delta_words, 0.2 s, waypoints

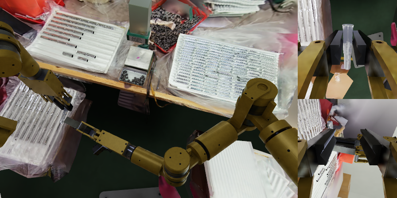R -223 687 209, -87 24 44, -25 -97 4, 39. L -276 739 291, 8 100 -4, 98 -9 -18, 15. Camera 915, 4 91 41, 100 -5 0

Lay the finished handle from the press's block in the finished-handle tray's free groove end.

R right 0 open 1 L left 47 down 74 away 3 tipnear 3 tipright 4 close 15
